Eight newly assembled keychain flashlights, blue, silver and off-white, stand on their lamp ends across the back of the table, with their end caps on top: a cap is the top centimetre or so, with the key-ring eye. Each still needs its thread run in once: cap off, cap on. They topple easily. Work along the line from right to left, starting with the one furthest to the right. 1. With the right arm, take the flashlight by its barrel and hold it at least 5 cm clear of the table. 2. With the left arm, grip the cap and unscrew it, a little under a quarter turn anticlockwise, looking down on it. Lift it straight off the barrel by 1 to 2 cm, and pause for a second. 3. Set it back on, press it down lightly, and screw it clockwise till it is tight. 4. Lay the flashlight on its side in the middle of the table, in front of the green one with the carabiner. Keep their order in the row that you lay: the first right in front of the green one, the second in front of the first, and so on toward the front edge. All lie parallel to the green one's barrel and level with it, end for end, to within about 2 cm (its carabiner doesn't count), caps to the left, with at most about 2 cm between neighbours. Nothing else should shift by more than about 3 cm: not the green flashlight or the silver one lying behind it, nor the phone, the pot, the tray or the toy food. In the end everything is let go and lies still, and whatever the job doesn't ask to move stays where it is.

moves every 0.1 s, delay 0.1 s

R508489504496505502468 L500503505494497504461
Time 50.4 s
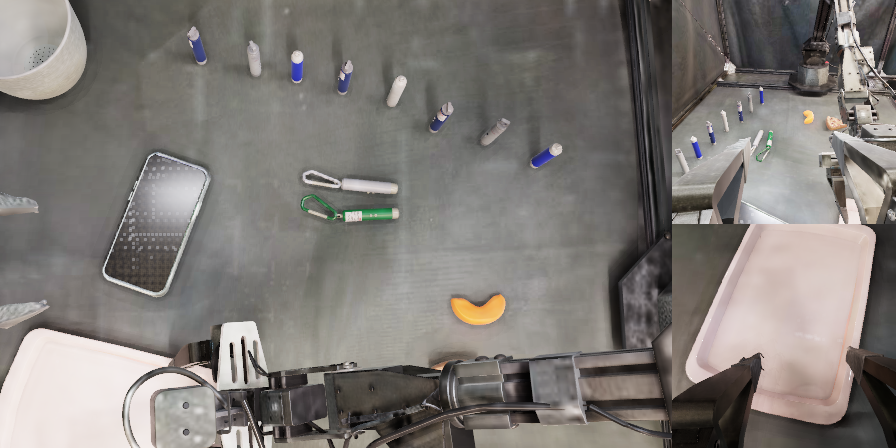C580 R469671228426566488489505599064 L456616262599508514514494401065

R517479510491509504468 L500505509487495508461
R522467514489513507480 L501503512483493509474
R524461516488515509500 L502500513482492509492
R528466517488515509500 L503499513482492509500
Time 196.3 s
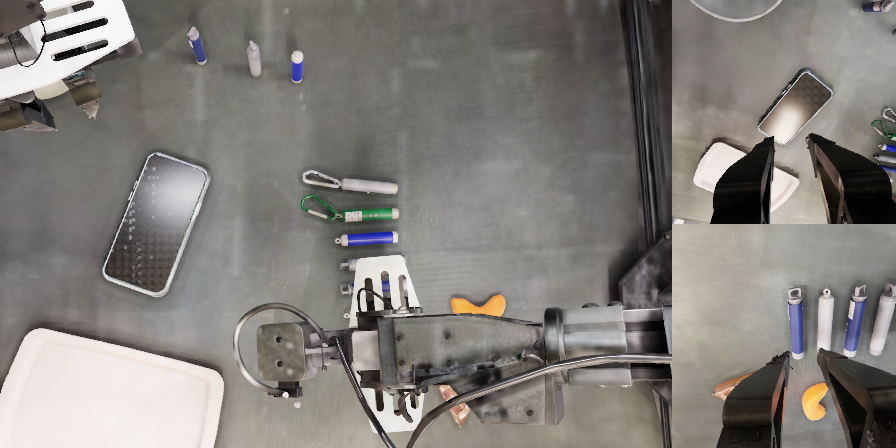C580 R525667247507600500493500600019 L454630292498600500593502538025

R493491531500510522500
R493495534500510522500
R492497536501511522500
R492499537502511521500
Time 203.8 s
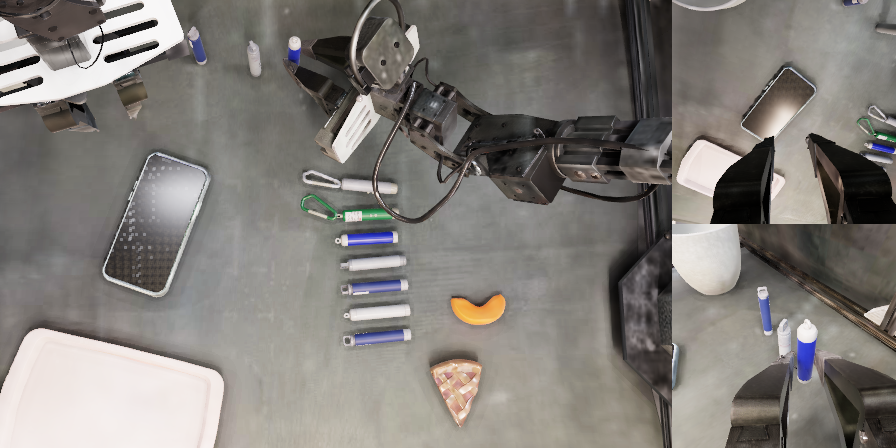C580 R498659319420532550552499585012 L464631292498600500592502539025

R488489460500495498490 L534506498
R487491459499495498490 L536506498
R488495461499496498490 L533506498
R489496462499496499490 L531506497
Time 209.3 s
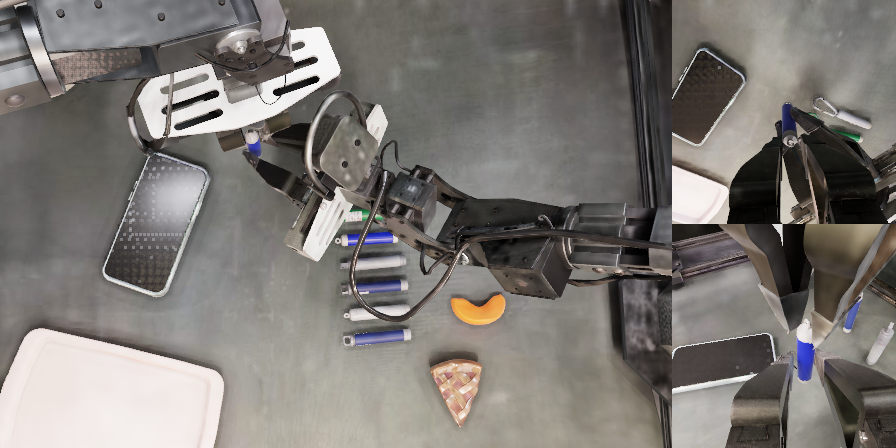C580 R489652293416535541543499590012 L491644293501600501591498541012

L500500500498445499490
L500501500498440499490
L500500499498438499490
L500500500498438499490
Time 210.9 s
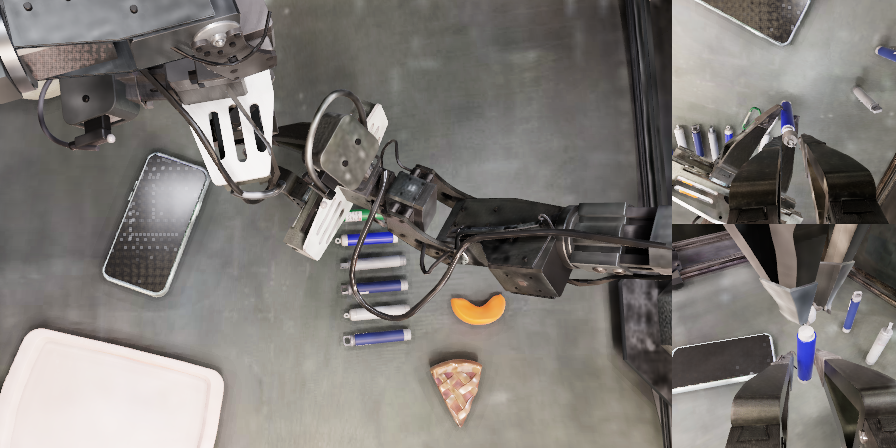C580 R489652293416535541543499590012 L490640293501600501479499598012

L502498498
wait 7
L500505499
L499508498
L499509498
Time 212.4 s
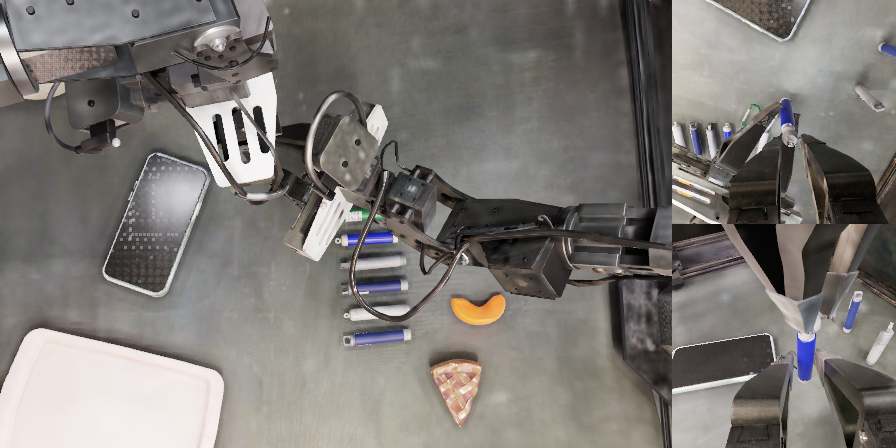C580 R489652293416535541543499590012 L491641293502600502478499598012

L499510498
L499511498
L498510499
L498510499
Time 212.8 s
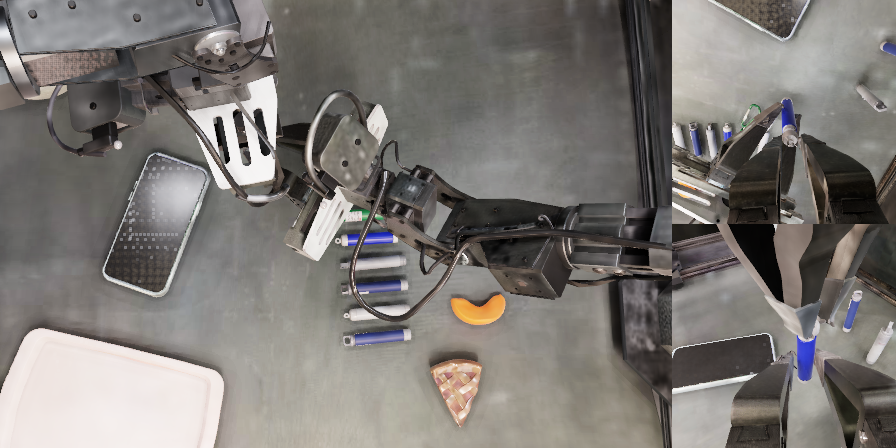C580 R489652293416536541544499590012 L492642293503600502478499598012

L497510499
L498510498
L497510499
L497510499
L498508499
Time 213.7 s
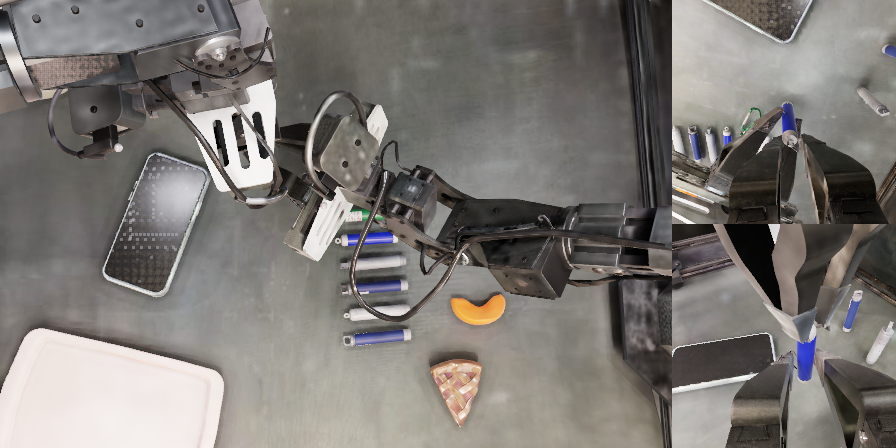C580 R489652293416536541543499590012 L491643293502600502478499598012

L500504499
L499503499
L500502499500512501490
L499502500500524501490
R499498501 L500501501501542501490
R500498501 L500501501502554501490
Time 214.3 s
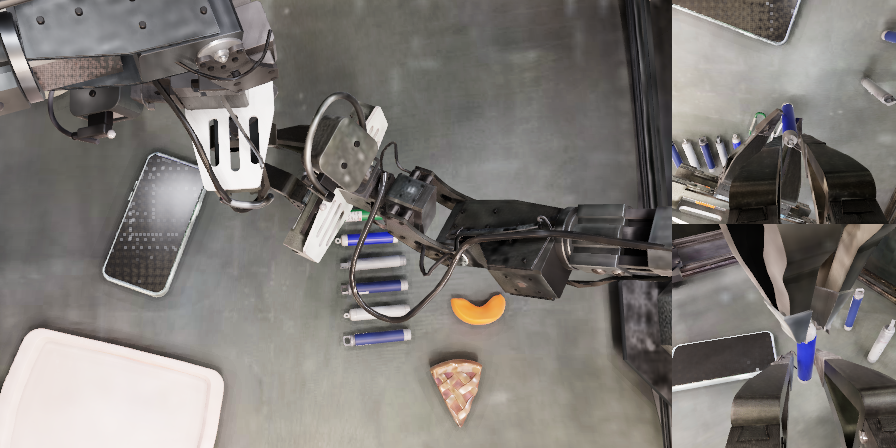C580 R489653293416536541543499590012 L491644292502600501492499600012

R500498502 L500501501502560501490
R500498502 L501500502502561501490
R500497502 L501500502502561501490
R500497502 L500500502502561501490
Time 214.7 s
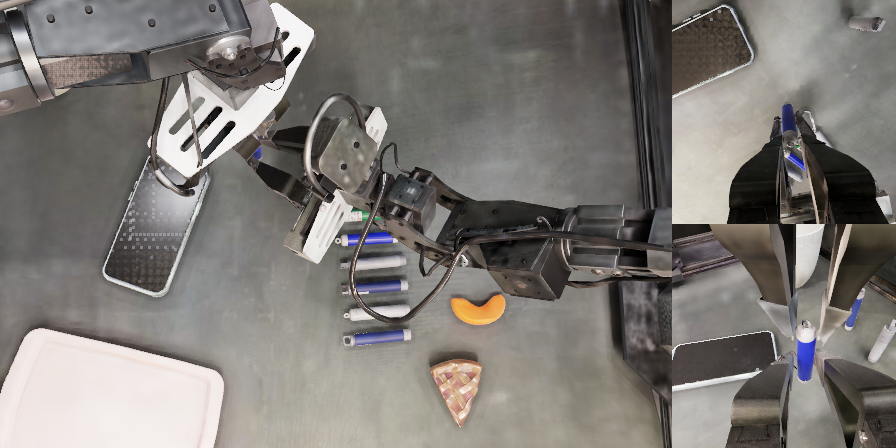C580 R489653293416536541543499590012 L491644292502600502569497572012

R500498502 L500500502502548501490
R500499502 L500500501501536501490
R500498501 L500500501501520501490
L500500501501509501490
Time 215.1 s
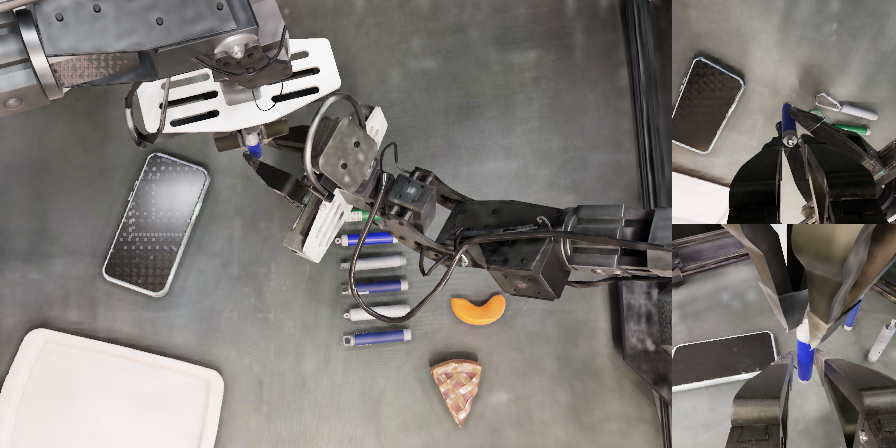C580 R489653293416536541543499590012 L491644292502600501597497525013

hold
hold
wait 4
L501500502500502500514
L501500501500502500514
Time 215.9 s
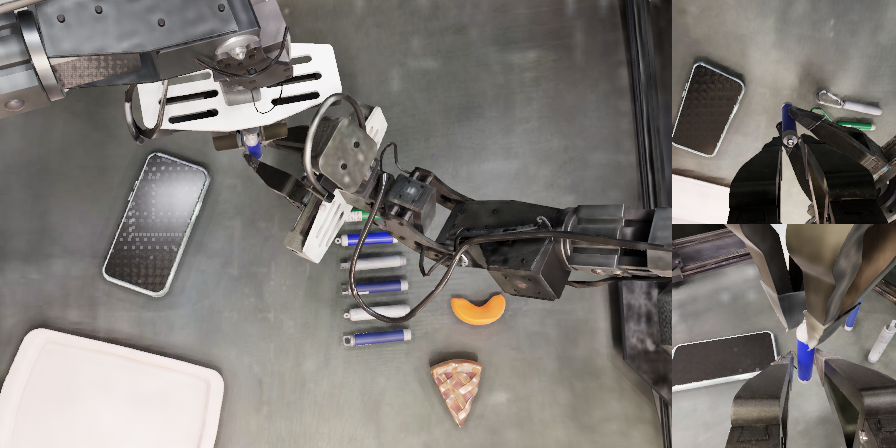C580 R489653293416536541543499590012 L491644292502600501598498521013

L500500502500502500511
R501503499 L501496502
R501503500 L502496502
R501503499 L501497502
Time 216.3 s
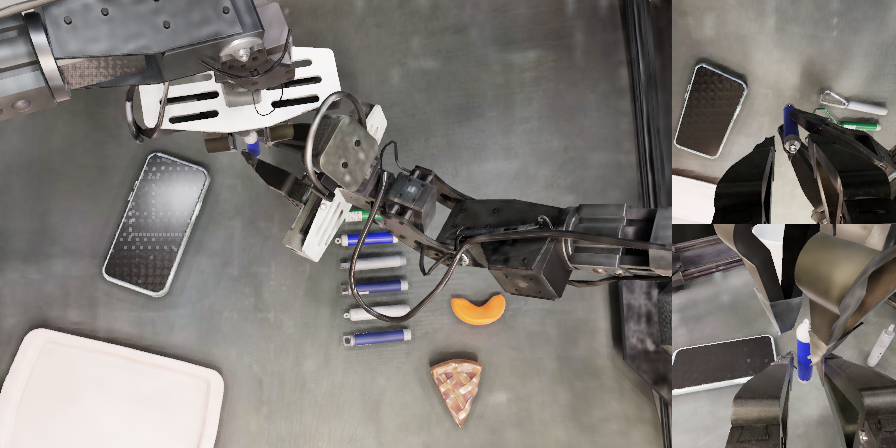C580 R489651293416535541543499590012 L490645292501600501598499520024

R501502499 L501496501
R501503499 L501488501
R501502500 L501481500
R501502499 L488474500500497500500
R501503499 L476470501501495500500
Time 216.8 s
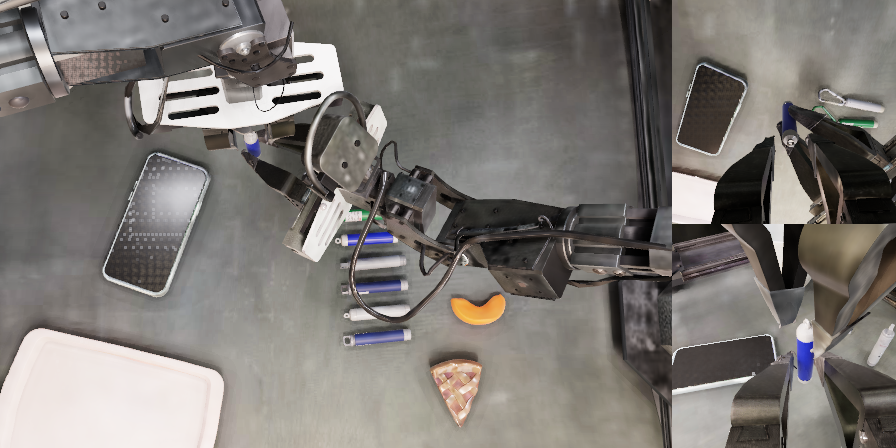C580 R489652293416535541543499590012 L490643292500600501598499519025

R500502499 L479473502501495499500
R506504491497497496490 L471482503500494500500
R511505483493494492490 L462489502500493501500
R515506479492493490490 L460490502500493501500
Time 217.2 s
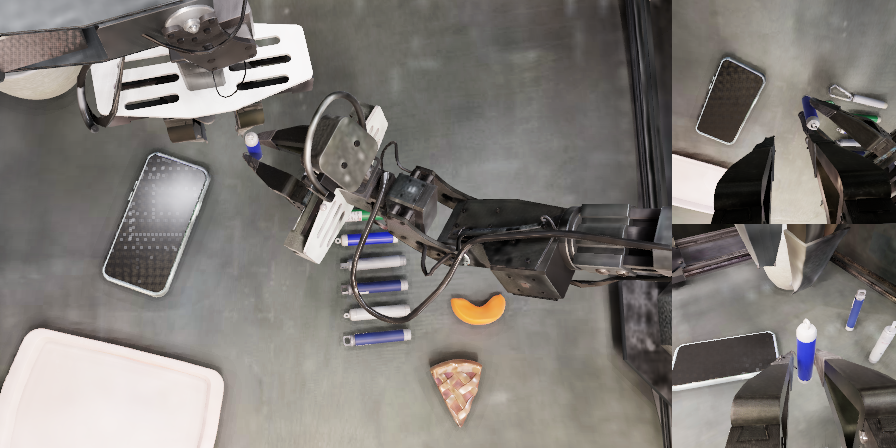C580 R489652291416538538541500591012 L483636292500600501597499524025

R517507478492493488490 L459491503500493501500
R518510476492493487490 L458491502500493501500
R517510477492494487490 L459492502500493501500
R517510475492493487490 L458493502500493501500
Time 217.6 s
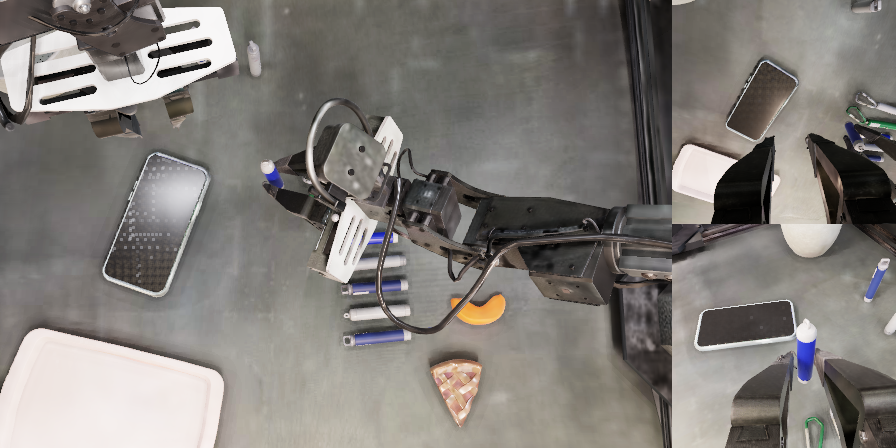C580 R494653285419552528535504594012 L470632292499600500595500530025

R517510472492492486490 L457494502500493501500
R516510473493492487490 L459494502500494502500
R518511468493491484490 L473498501500496502500
R521510465492490482490 L486501500
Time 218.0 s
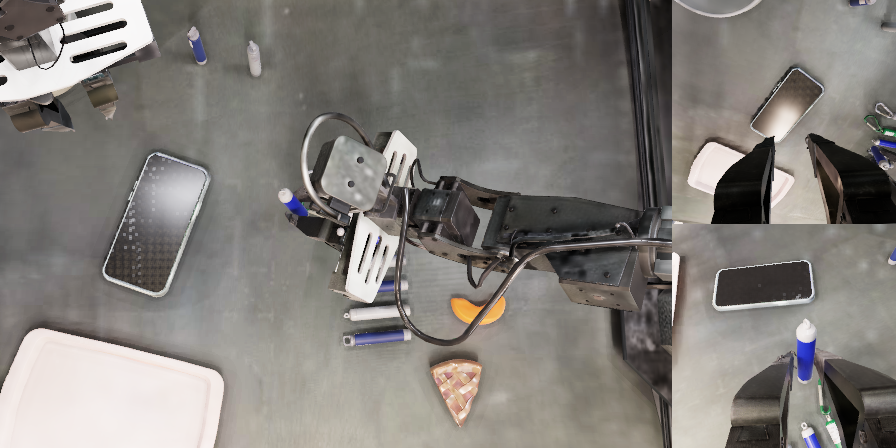C580 R500656277427566516528508596012 L457629292499600501593500536025

R522510463492489480490 L494502500
R520507463493489480490 L495502500
R519507464495489480490 L495502500
R519506464496489479490 L497502500
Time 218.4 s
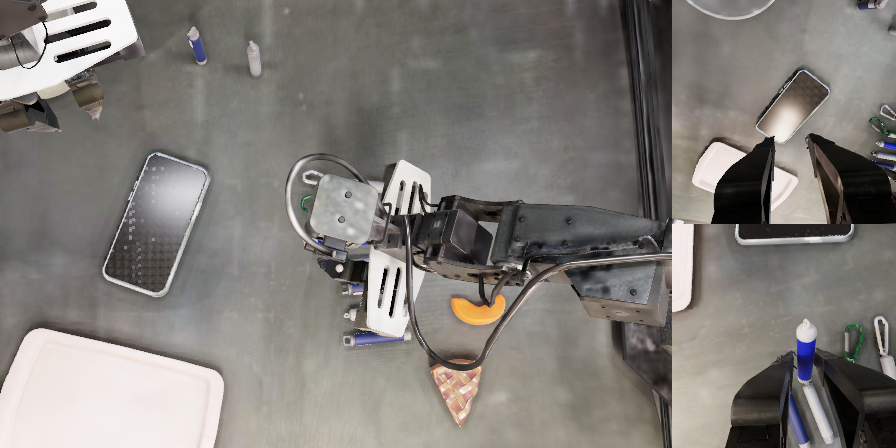C580 R508659266444583502519511598012 L455629292499600501593501537025

R519506465497489479490 L498501501
R519506467498489479490 L499500501
R519509468499489478490 L500500500
R519511468499489477490
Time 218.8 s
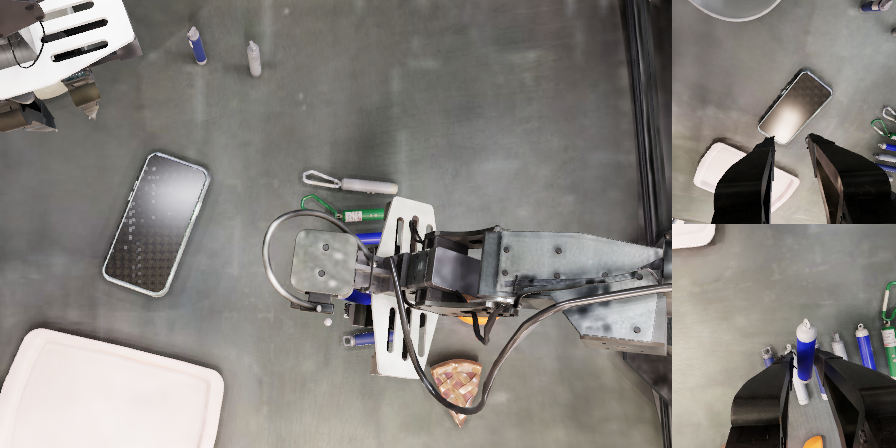C580 R515660255466594493510511599012 L455630292498600500593502537025

R519511470501489477490
R519511471502489477490
R517514473503490477490
R516517475503491476490
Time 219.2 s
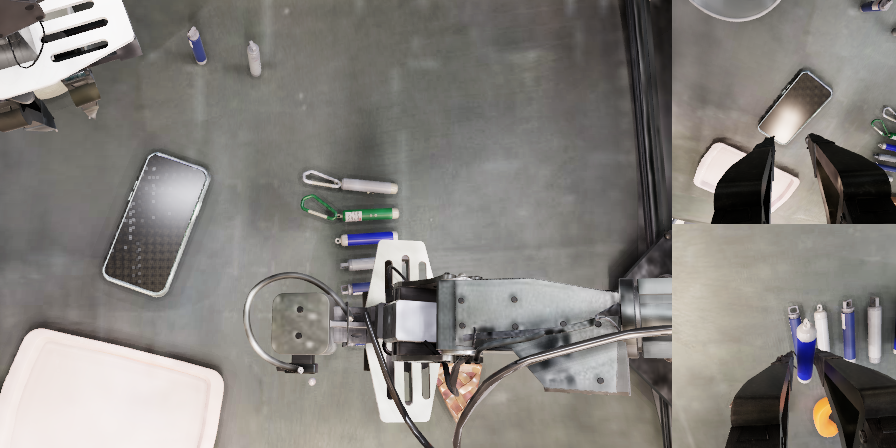C580 R521662247489599492501509600012 L455630292498600500593502537025

R514521481504492476490
R510522485505494477490
R506517490504496484490
R504516493503497487490
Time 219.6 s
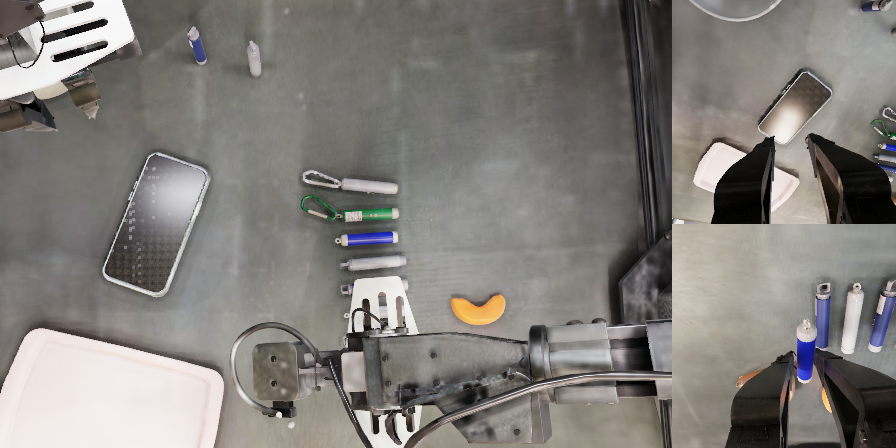C580 R526667240516599496494505600012 L455630292498600500593502538025

R503516495503498489490
R503516496503498490490
R502514496503498491490
R502511496502498493490
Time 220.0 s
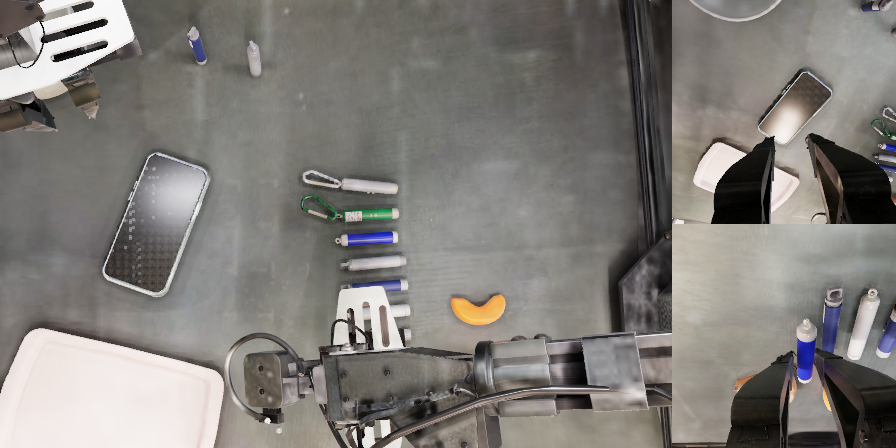C580 R527672240529596501492502600012 L455630292498600500593502538025

R502510496501499495490
R502511496501499497490
R501511496
R502511496
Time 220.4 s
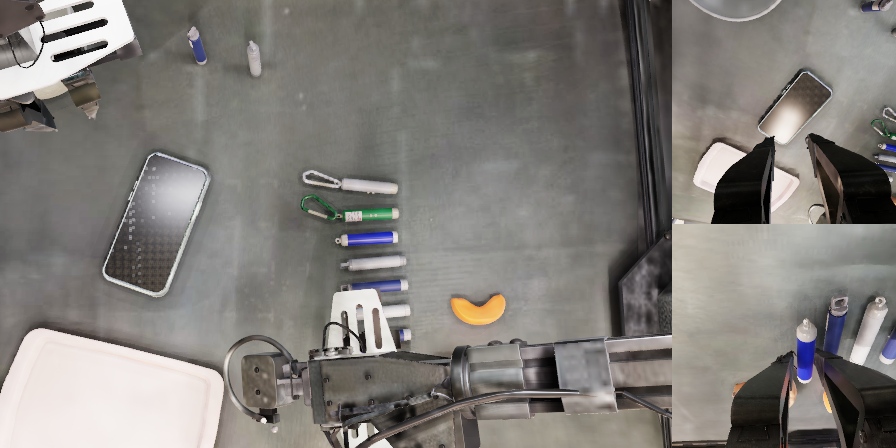C580 R527674240533594502492501600012 L455630292498600500593502538025

R502508496
R503506497
R503505497
R503505497
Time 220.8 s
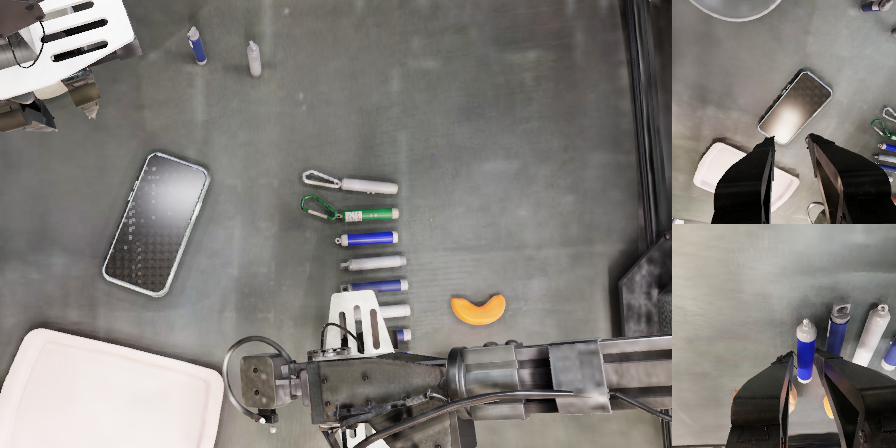C580 R527675240533595502492501600012 L455630292498600500593502538025

R503505496
R503505497
R502503497
R502502498
hold
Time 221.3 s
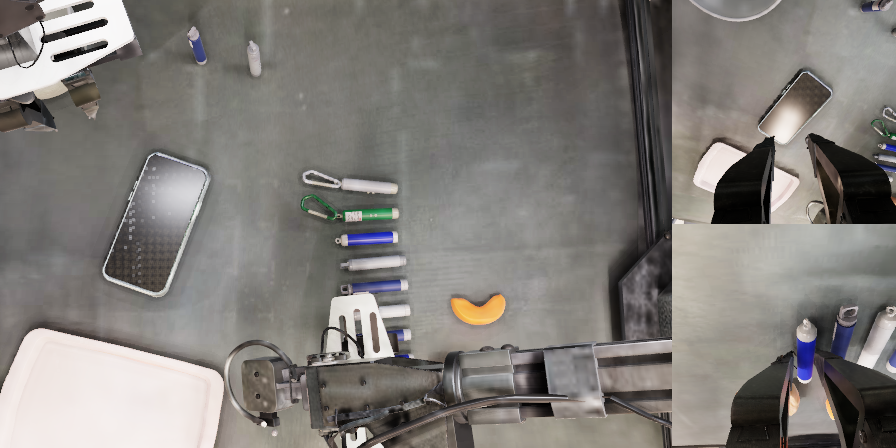C580 R527676239534594503491500600012 L455630292498600500593502538025

hold
hold
R500501500500500500514
R500501500500500500506
R499487500499500506500
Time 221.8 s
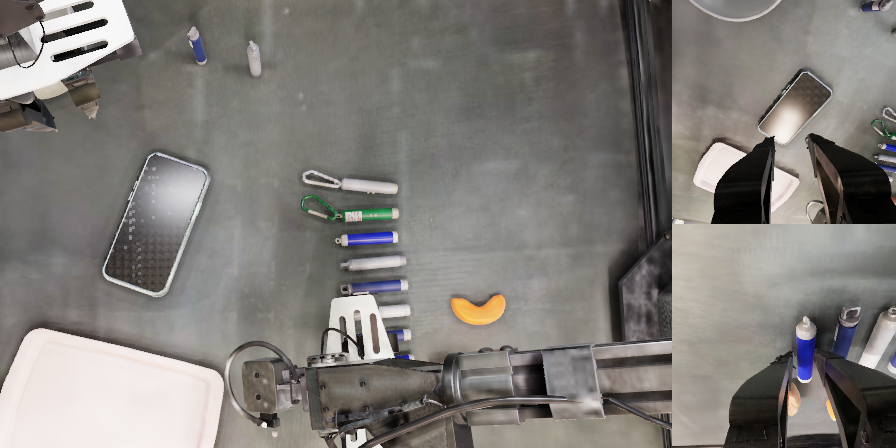C580 R527677239534594503491500600017 L455630292498600500593502538025

R499473501498500512500
R497465505497502518500
R494466509497503522500
R492475519498506523500
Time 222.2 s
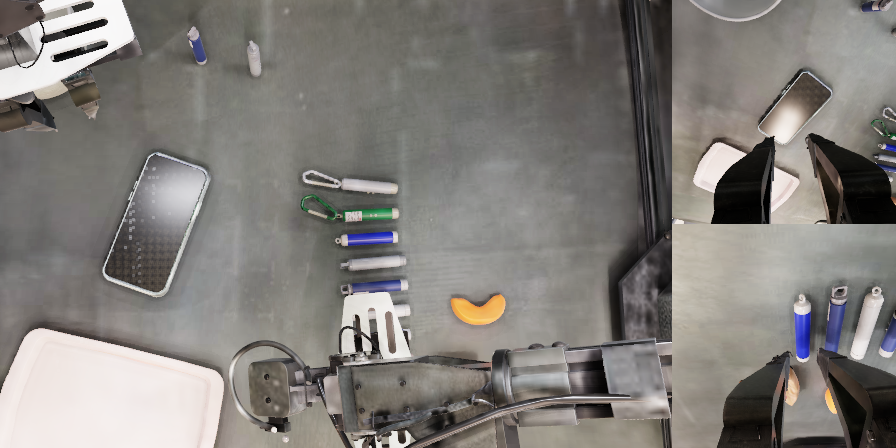C580 R527670239521598501492501600018 L455630292498600500593502538025

R490481528498508523500
R488489535499510522500
R487494538500511522500
R486497540501511521500
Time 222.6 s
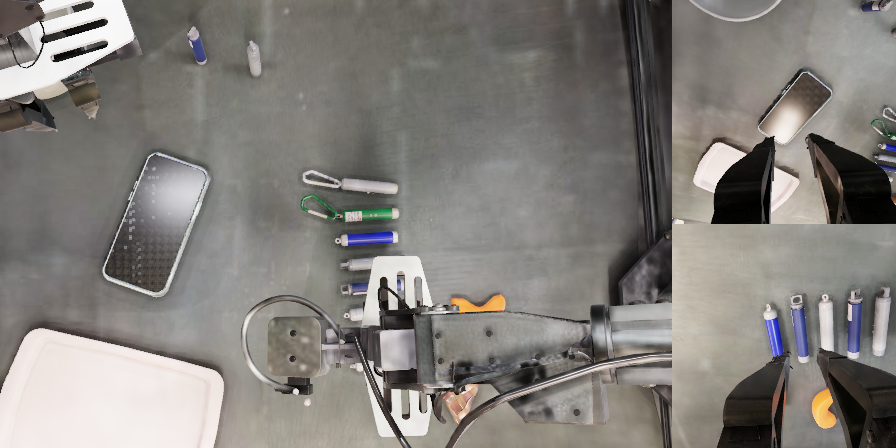C580 R523665247495600498500502600018 L455630292498600500593502538025

R486498542501511521500
R486498544502511521500
R486499544503511521500
R485499545504510521500
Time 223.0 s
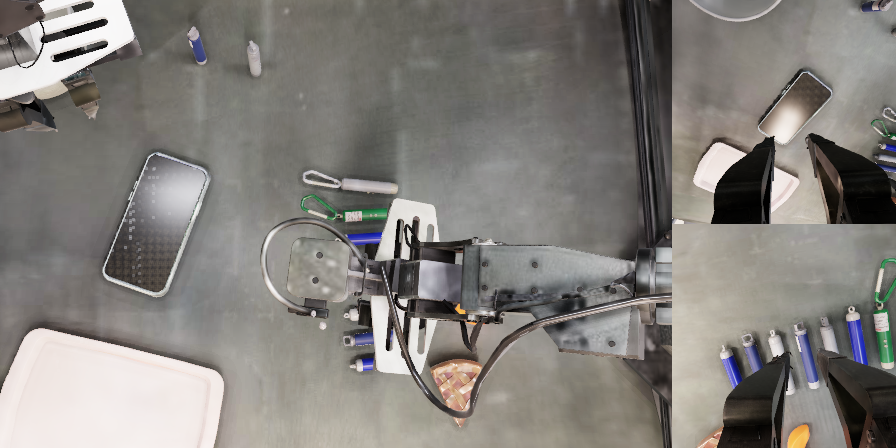C580 R518665260471596501512502599018 L455630292498600500593502538025

R485499545504510521500
R490498532503507515500
R491498532504507514500
R489498536505508515500
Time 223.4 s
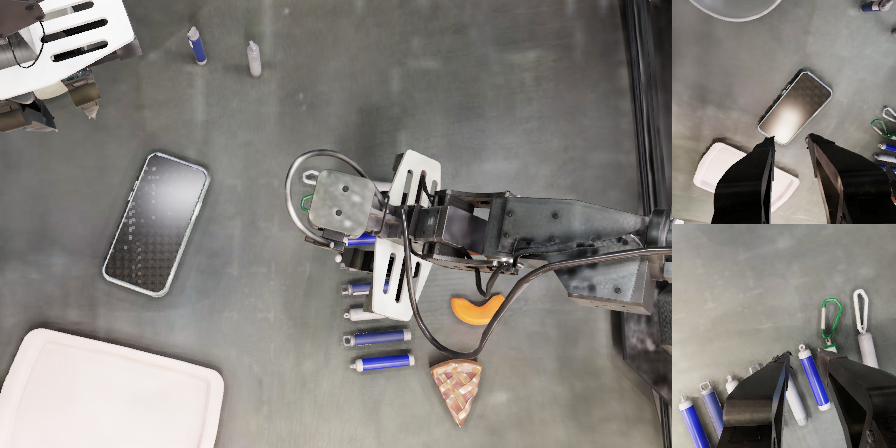C580 R513665273452587509522503598018 L455630292498600500593502538025

R492499531504507512500
R493502536504508512500
R491504538505508514500
R492504533505507512500
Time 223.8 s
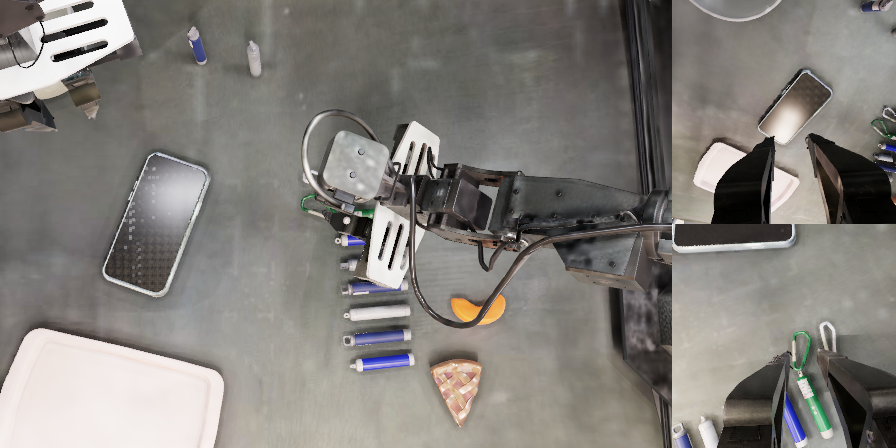C580 R509663281441579516528502596018 L455630292498600500593502538025

R492503536506507512500
R491504539506507514500
R493503534506506512500
R494503538506506512500
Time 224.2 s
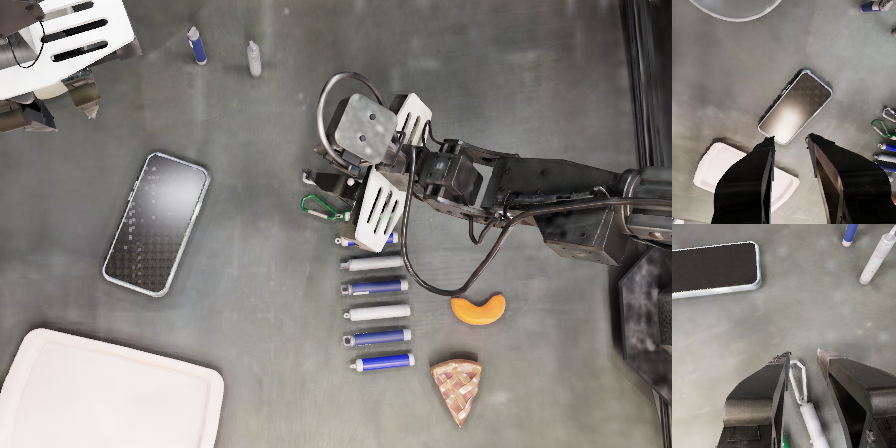C580 R504664294429565527536501593018 L455630292498600500593502538025

R492503538507506513500
R492502535507506512500
R493499533506506511500
R493497529506505510500
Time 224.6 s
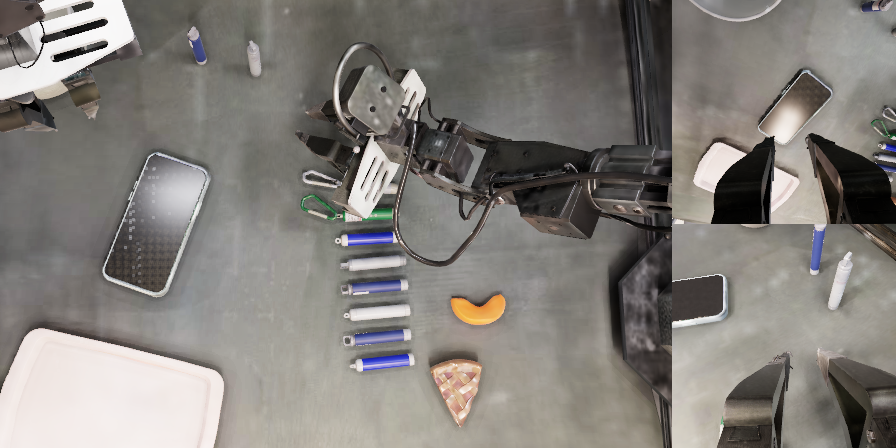C580 R502666304423553535542500591018 L455630292498600500593502538025

R493497526505504509500
R495497523505504508500
R496497520504503507500
R498497514503502505500
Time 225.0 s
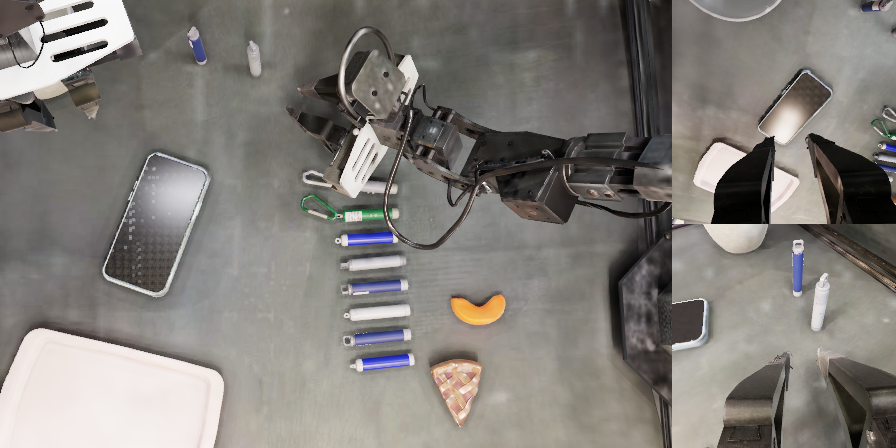C580 R500666310420545540545500589018 L455630292498600500593502538025

R498496514503502504500
R497496514503502504500
R498497515503502504500
R499497516503503505500
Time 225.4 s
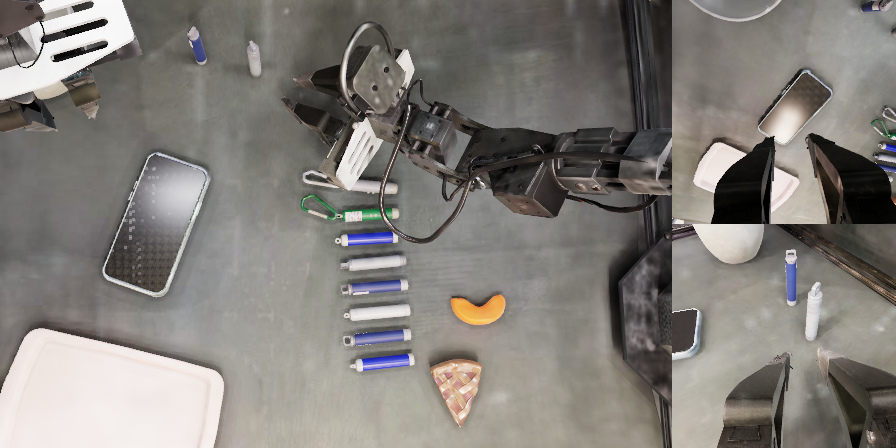C580 R498666313418540542546500589018 L455630292498600500593502538025

R499497514503502504500
R500497511502502503500
R500497509502502502500
R501498507
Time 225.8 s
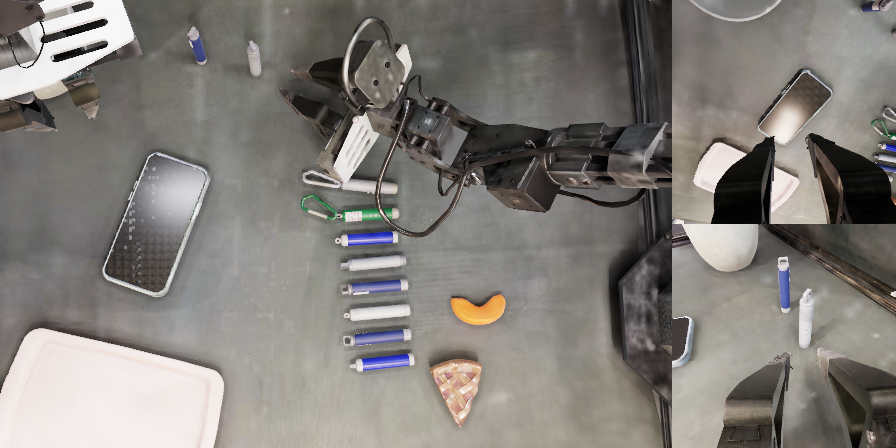C580 R498666315418537544547500588018 L455630292498600500593502538025

R501497506
R501496506
R501496506
R501497505
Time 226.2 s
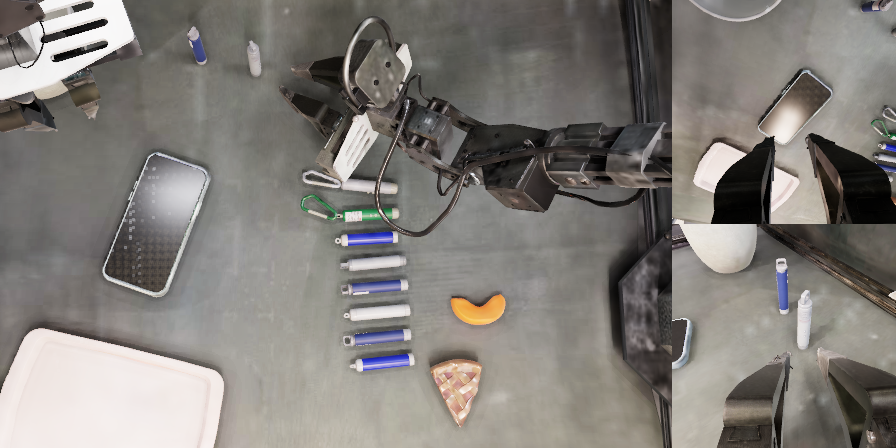C580 R498665316418536544547500588018 L455630292498600500593502538025

R501499504
R501500503
hold
hold
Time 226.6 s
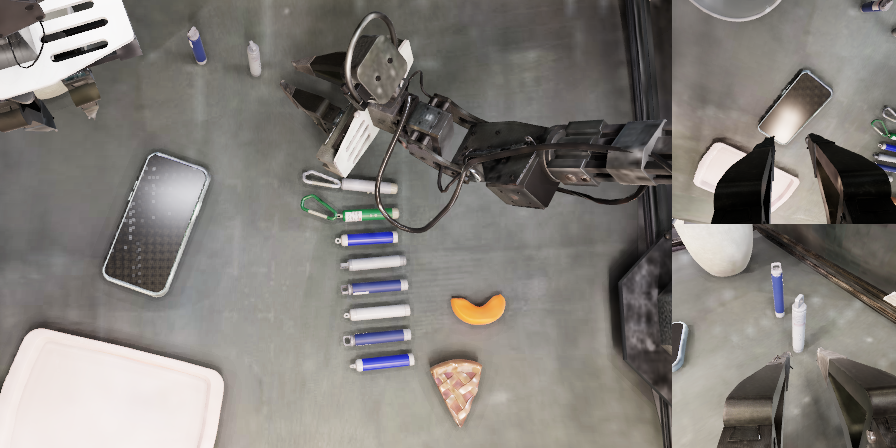C580 R498665317418535545548499588018 L455630292498600500593502538025

hold
R492505504500499500514
R485508508500499500514
R484511509500500500508
R486510508
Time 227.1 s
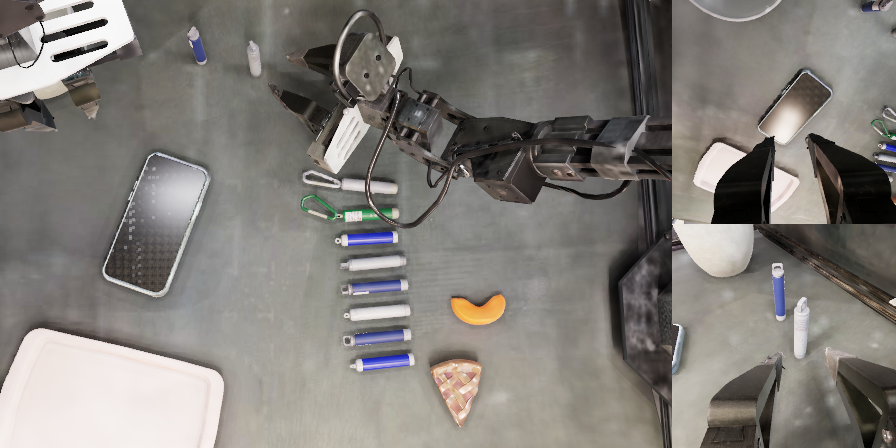C580 R495667319418535545547499588031 L455630292498600500593502538025

R489508506
R491504505
R493503504
R493502505
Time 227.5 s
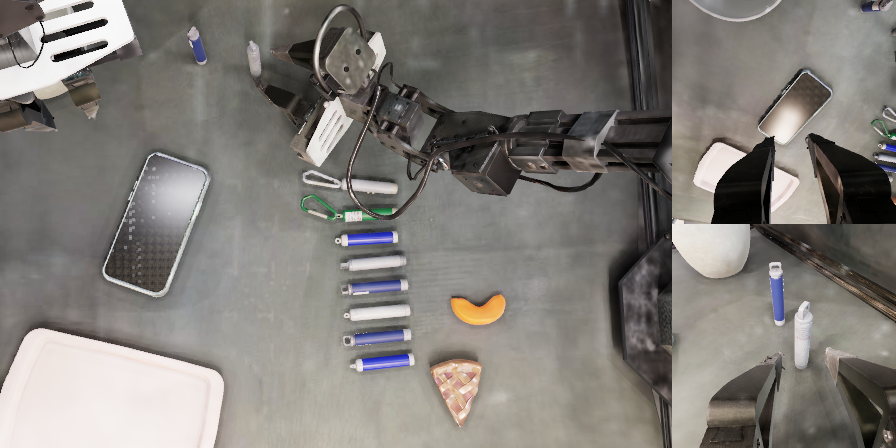C580 R491669321418535545548499588031 L455630292498600500593502538025

R493502504
R492501503
R493500504
R496501503
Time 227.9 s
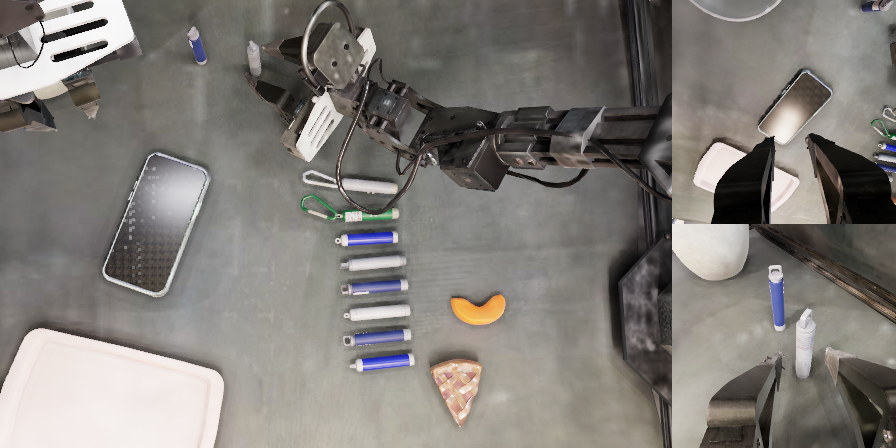C580 R488670323418535545548499588031 L455630292498600500593502538025

R498501501
hold
hold
hold
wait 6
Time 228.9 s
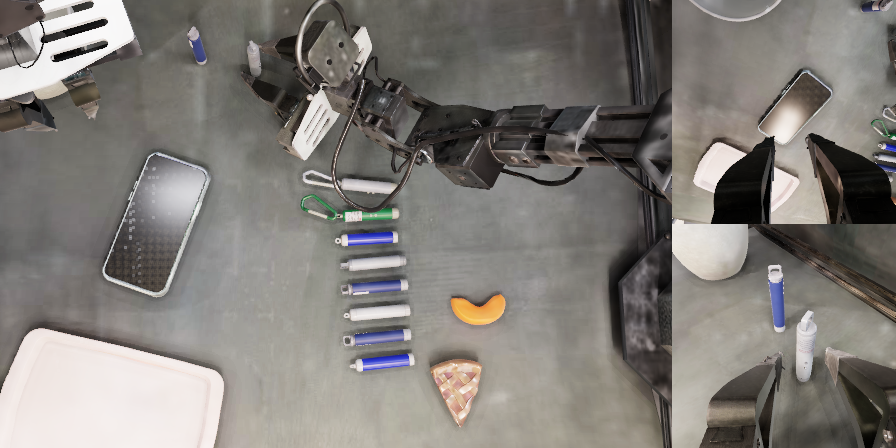C580 R488671323418535545548499588031 L455630292498600500593502538025

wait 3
R500499500500500500468
R499498501500500500468
R500499500500500500482
R500499500500500500488
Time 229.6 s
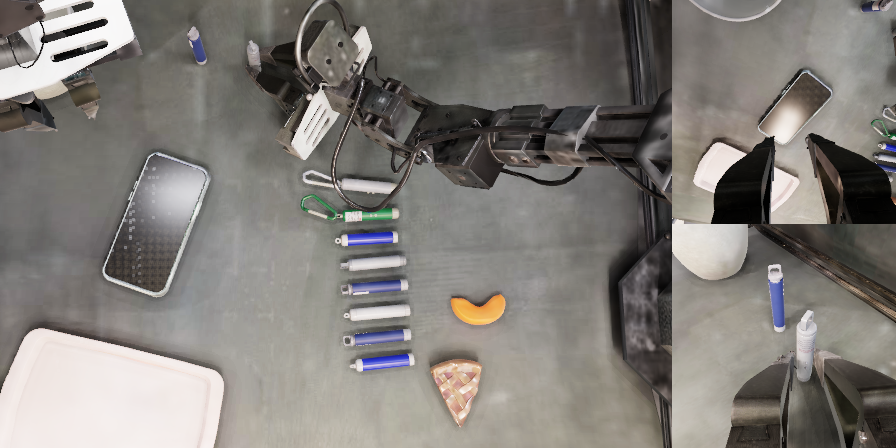C580 R488671323418535545548499588012 L455630292498600500593502538025

R500499500500500500489
R500499500500500500489
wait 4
R500492500
R500487500
R500475496501501502490 L514503500
R501468491502502503490 L530504500
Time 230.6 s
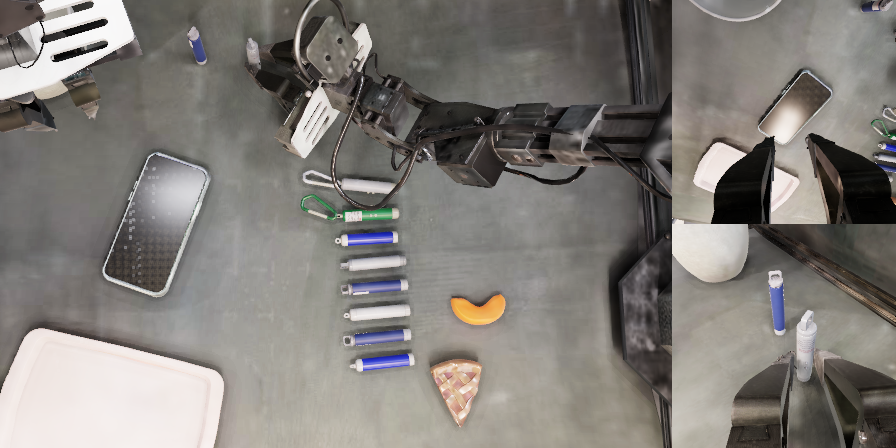C580 R487668323418535545548499588012 L455630292498600500593502538025

R501475490502501503490 L529503500
R499481476 L529503498
R500483466500498500490 L532502500
R500483463 L531503500
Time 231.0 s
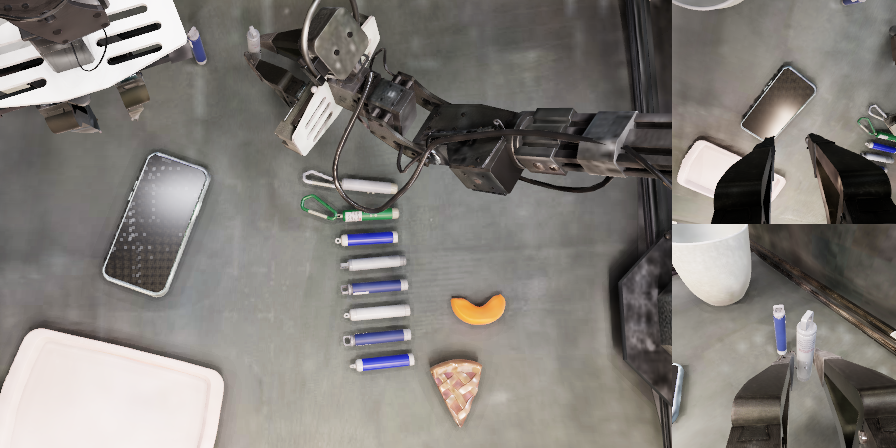C580 R488659321418532548551499586012 L464631292498600500592502538025

R501488459499496499490 L532503499
R502493457499496498490 L533504499
R502496459499496498490 L531504499
R501496461499496498490 L529504499
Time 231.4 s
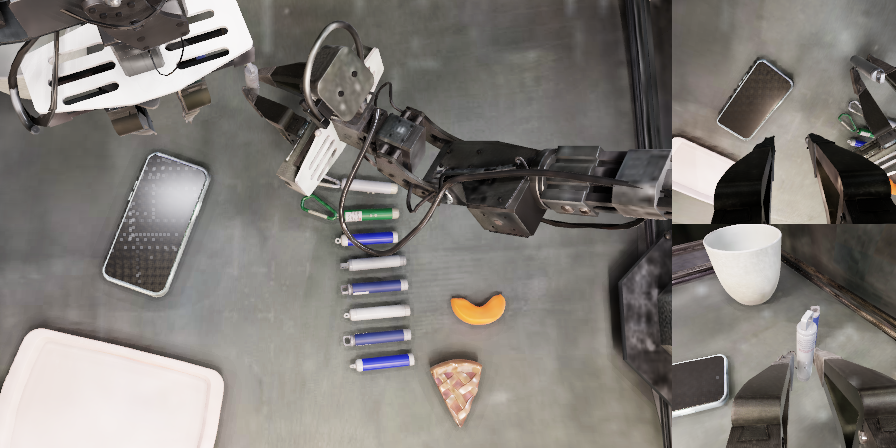C580 R488654308417532545548499588012 L475633293497600500592502538025

R502498465499497498490 L526503499
R502499469499497498490 L523503499
R503500473499497498490 L519502498
R502501477499498498490 L516501498
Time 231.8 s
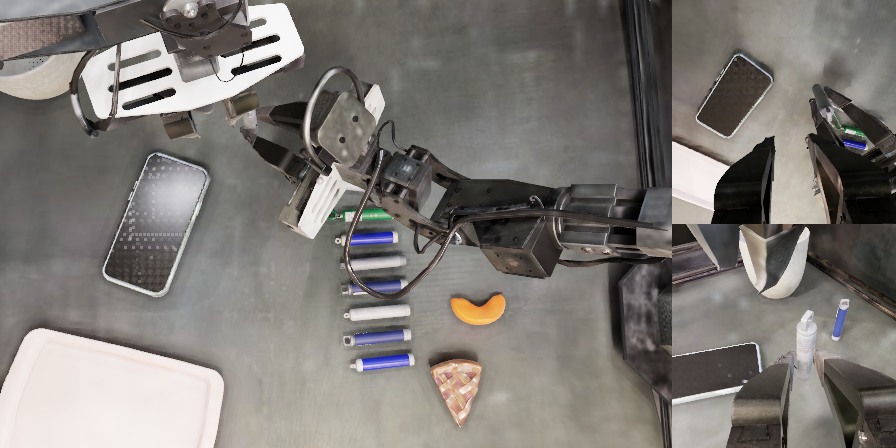C580 R488652298416534542545499589012 L483635293497600500593503538025

R502502485 L510499499
R501502490 L509499499
R502503494 L509499499
R502504495 L511500498
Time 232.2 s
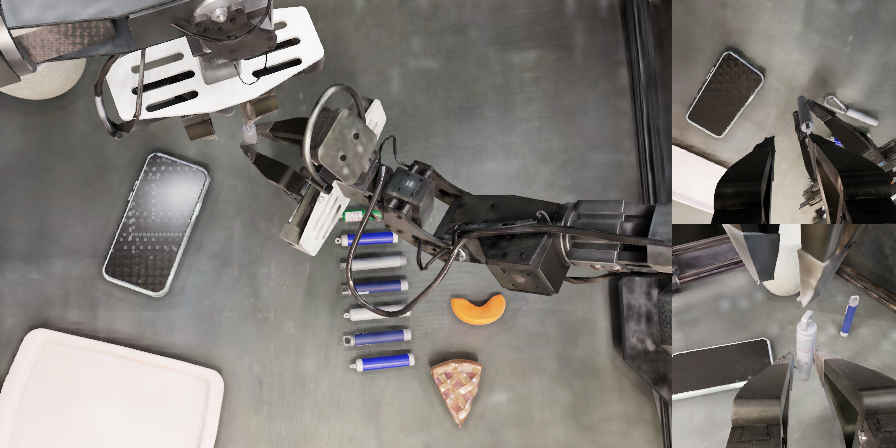C580 R488651295416535542544499590012 L486636293497600500593503538025

R502504495 L511500498
R501503495 L510500498
R501504495 L510499498
R501502497 L508498498
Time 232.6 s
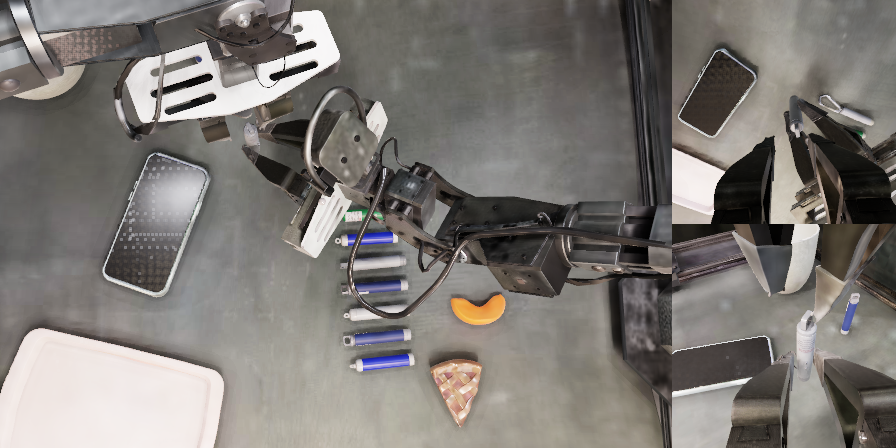C580 R489651294416535542544499590012 L489638293497600500593503538025

R500501498 L505498498
L503497498
L502497499
L503497499
L502496499
L502497499
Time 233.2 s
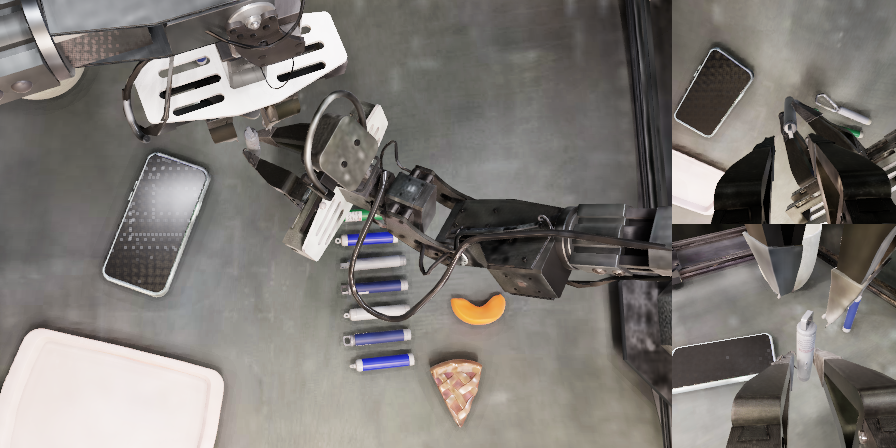C580 R489652293416536541544499590012 L491638293497600501593502538025

hold
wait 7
L499504500
L499508501
L498510501
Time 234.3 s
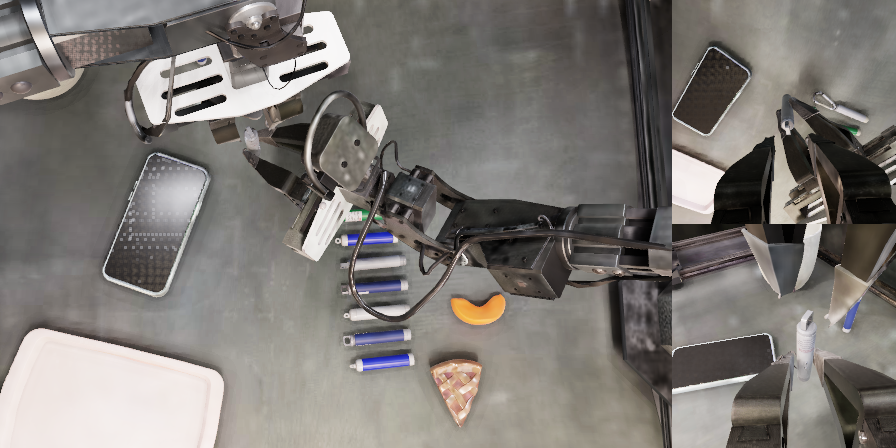C580 R489652293416536541544499590012 L491637293498600501593501538025

L496508500
L496509500
L496511500
L496512500
